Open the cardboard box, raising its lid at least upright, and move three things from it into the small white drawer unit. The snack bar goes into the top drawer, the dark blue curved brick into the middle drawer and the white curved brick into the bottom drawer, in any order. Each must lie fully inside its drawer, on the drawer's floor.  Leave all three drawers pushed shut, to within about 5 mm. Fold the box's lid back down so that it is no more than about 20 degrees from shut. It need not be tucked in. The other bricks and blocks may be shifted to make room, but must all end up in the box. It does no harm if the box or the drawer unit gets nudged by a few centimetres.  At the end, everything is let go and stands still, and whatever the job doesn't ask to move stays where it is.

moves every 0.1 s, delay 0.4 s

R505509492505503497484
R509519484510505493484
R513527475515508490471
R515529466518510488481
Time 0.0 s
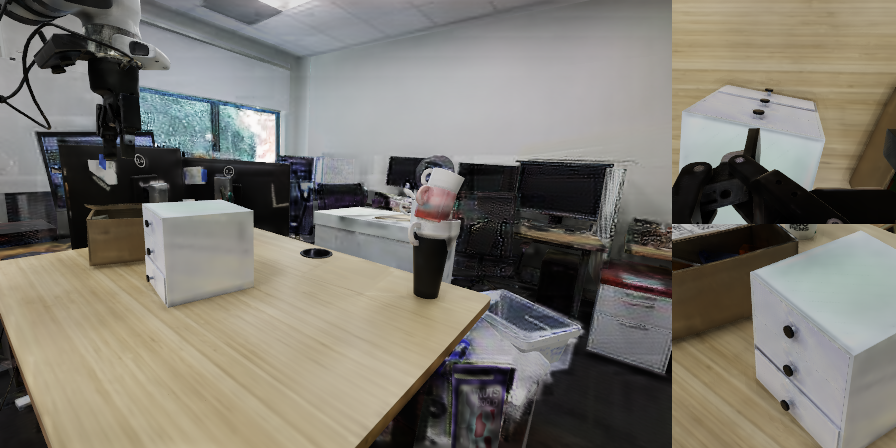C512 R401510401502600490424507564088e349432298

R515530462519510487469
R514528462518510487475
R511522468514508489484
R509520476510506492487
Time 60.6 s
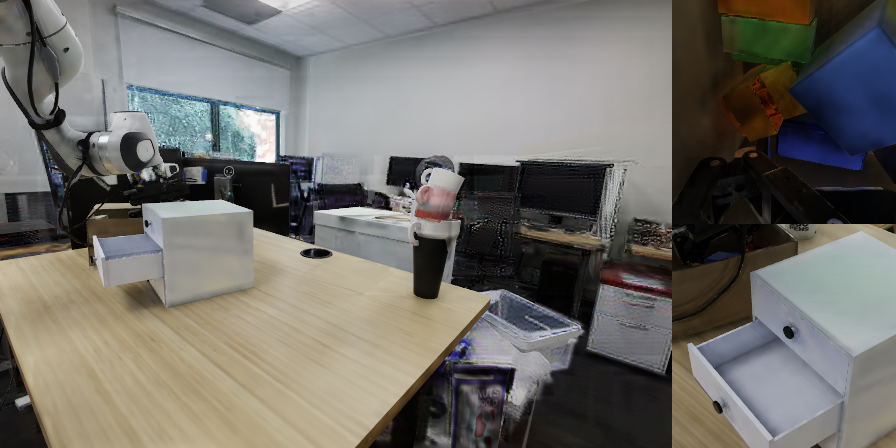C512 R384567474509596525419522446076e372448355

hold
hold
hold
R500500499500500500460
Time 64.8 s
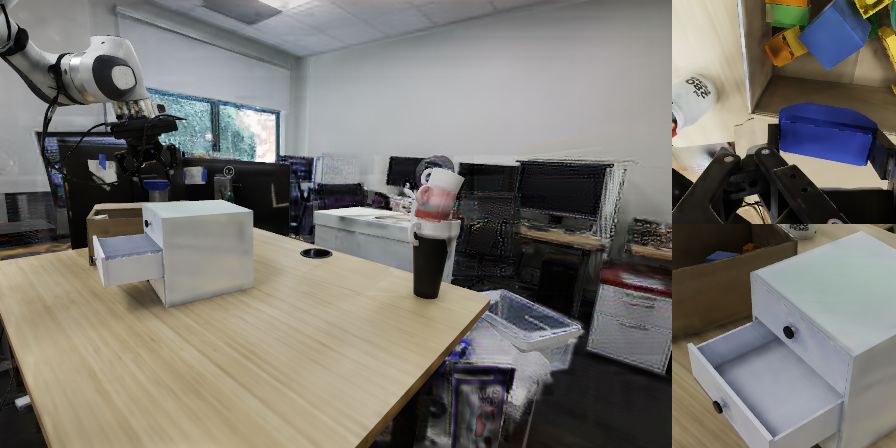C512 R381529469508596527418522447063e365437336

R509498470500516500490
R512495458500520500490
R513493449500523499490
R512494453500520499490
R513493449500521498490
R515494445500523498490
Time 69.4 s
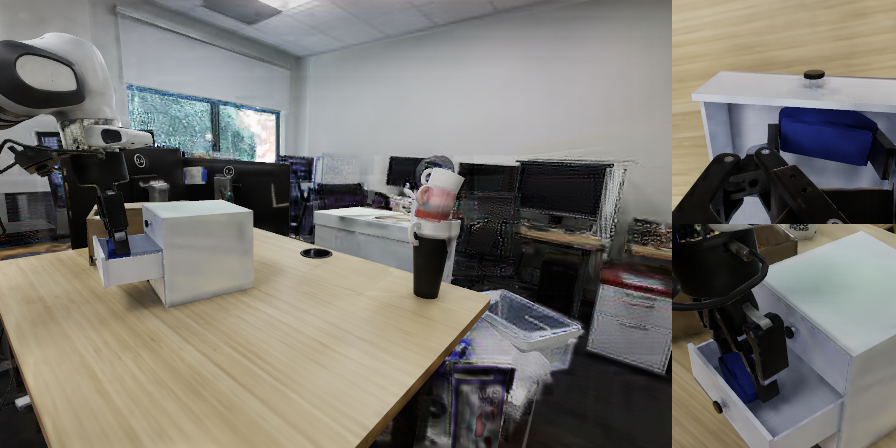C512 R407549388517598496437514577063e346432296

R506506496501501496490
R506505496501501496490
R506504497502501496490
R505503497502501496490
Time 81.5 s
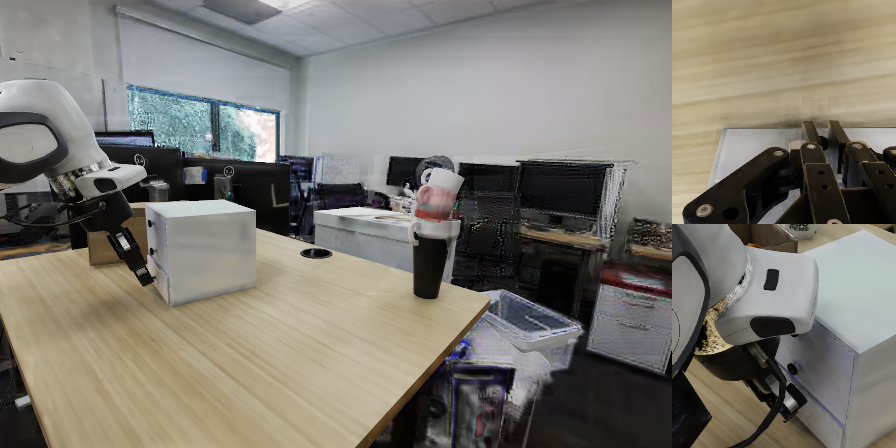C512 R414563391527594521437501578013e348432303

R479501482496498507490
R480501483496498507490
R481501484496498507490
R482501484496498507490
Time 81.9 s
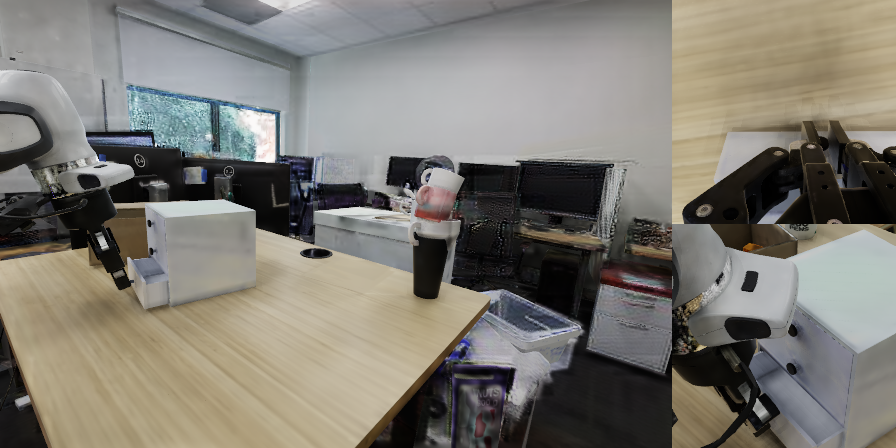C512 R408563386522596516437501578013e346432297

R483501485497498507490
R483501485497498508490
R483501486497498508490
R486501488498498507490
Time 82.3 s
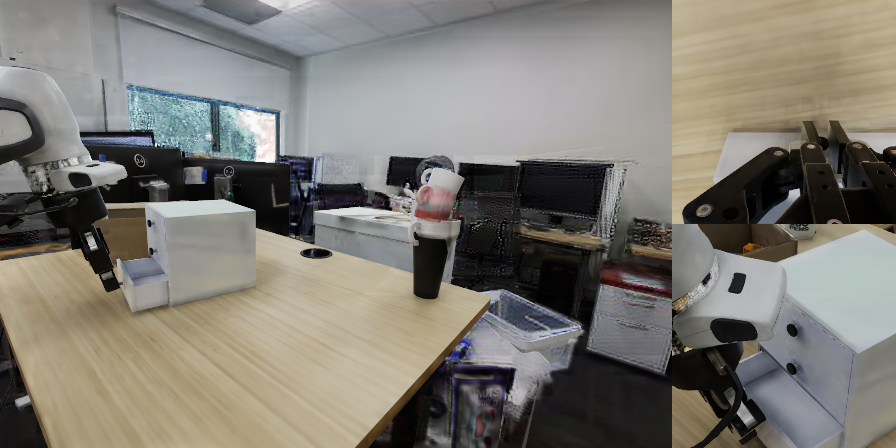C512 R404563383519597512437502578013e345433293

R488501490498499506490
R490501491499499505490
R490501491499499505490
R490501492499499505490
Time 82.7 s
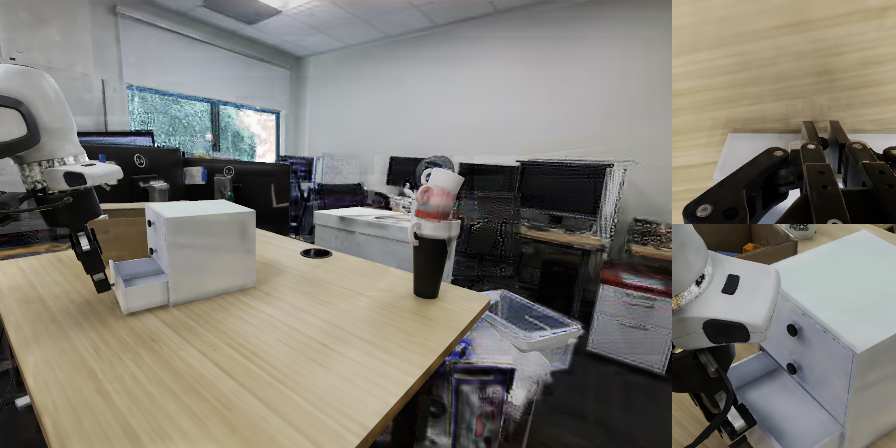C512 R402563381517598511437502578013e344434291

R491501492499499505490
R492501493499498504490
R494501495500498503490
R497501497
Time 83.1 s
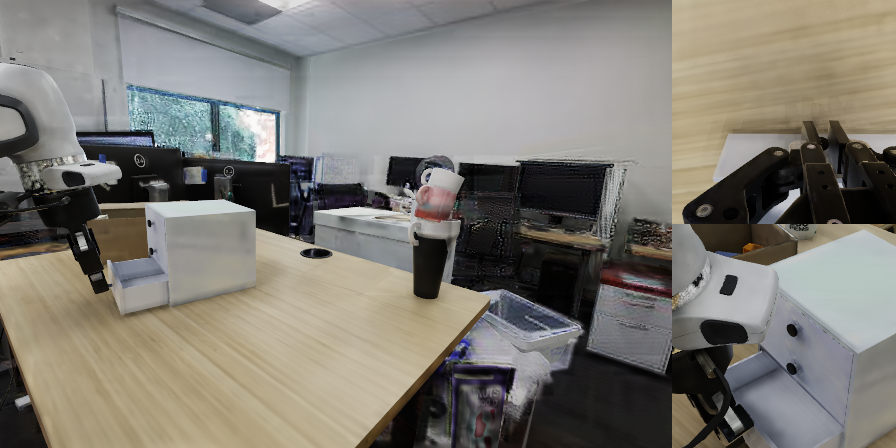C512 R401563381516598510437502578013e344434289

R499501499
hold
hold
hold
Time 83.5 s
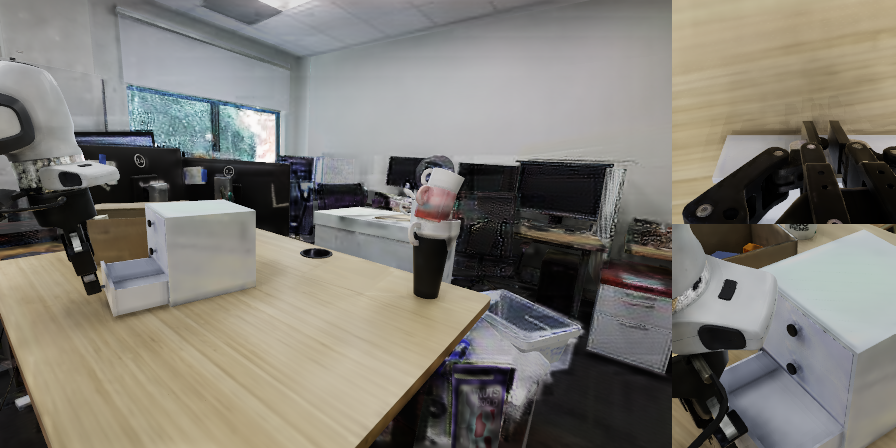C512 R399563379513599510437500577013e344434287

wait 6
R500501501500500500522
R500501501500500500522
R500501501500500500522
R501499503500501500514
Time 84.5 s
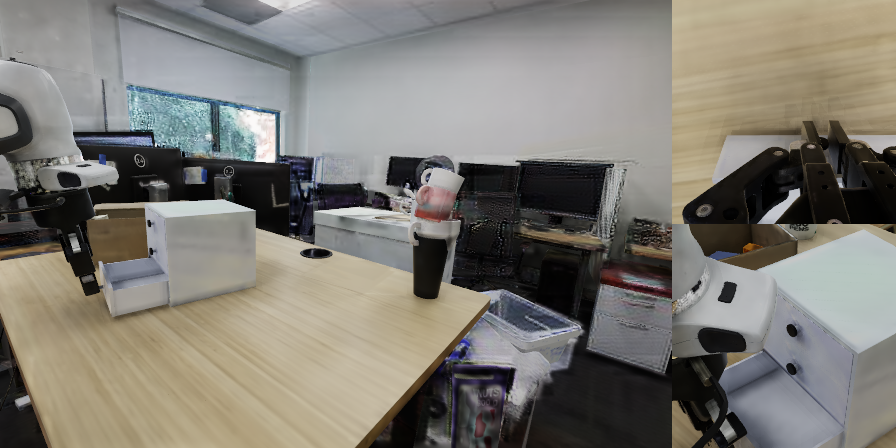C512 R399563379512599510436500577013e344434287

R502496504501501499505
R503495505
R503495505
R502495504
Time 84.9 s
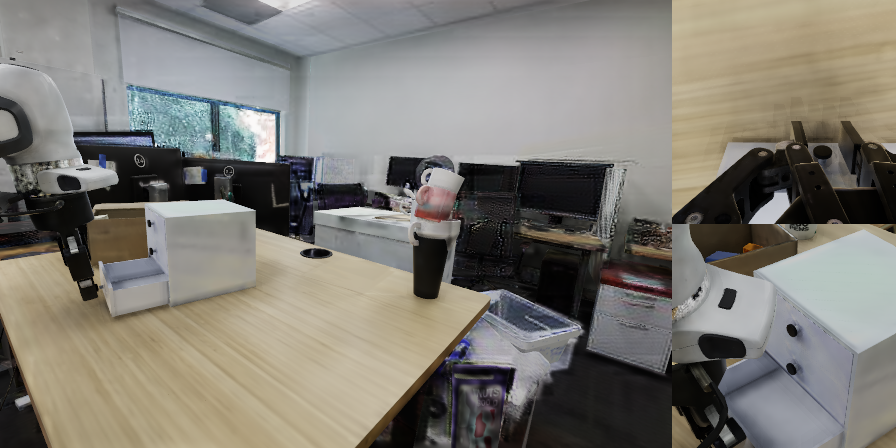C512 R399565378511599509436501577036e344434287

R502497503
R501498501
hold
hold
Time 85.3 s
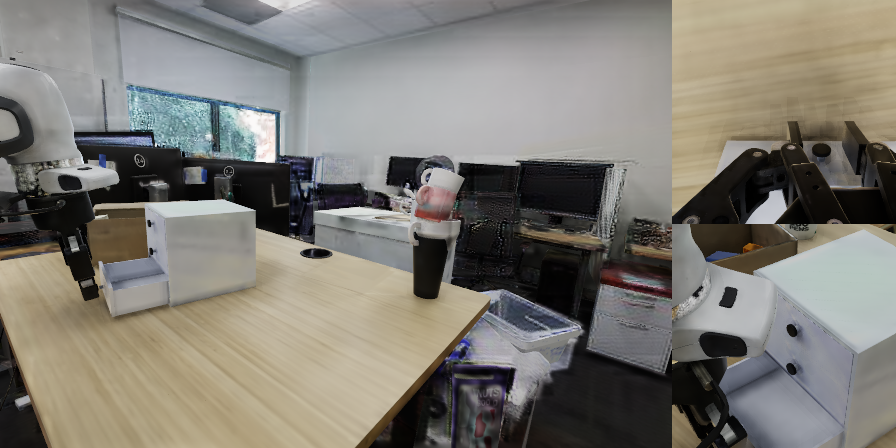C512 R399564379512599510436500576035e345434288

R491481494
R482461490500501501500
R478440493499502502500
R477425499500502502500
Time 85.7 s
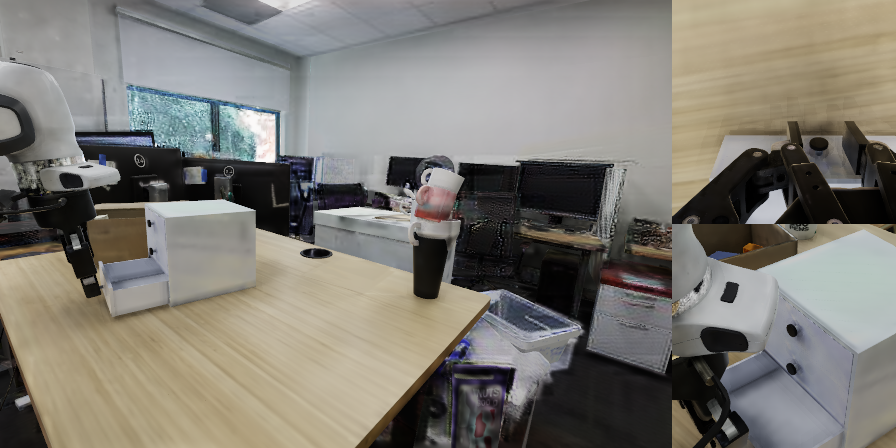C512 R399564379512599510436500577035e344435286

R477421507500502503500
R477422513500502504500
R476441522499502505500
R475459530498502505500
